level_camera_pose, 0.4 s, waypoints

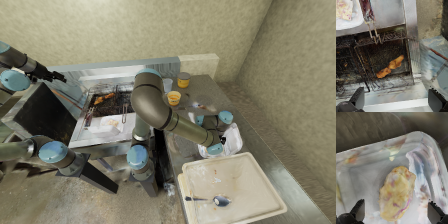R 320 831 438, 0 100 0, -94 0 33, 88. L -703 464 685, 2 87 50, -100 0 4, 87. Camera 898, 0 74 67, 100 0 0
R580708360500600500406500533088 L324616421502587550400500504087

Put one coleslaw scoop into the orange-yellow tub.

R580719359500600500406500533088
